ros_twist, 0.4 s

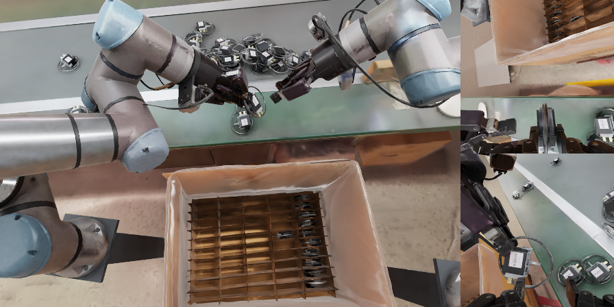R 417 7 230, -13 69 -71, 89 -24 -39, 52. L 380 89 245, 11 -66 -75, -4 75 -66, 23. Camera 50 52 737, 35 10 -93, 12 -99 -6

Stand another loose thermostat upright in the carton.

right_twist: {linear: {x: 0.022, y: -0.085, z: 0.129}, angular: {x: 0.18, y: -0.98, z: 1.01}}
right_gripper: {position: 0.052}
left_twist: {linear: {x: -0.270, y: -0.070, z: 0.040}, angular: {x: 0.54, y: -0.40, z: -0.77}}
left_gripper: {position: 0.000}
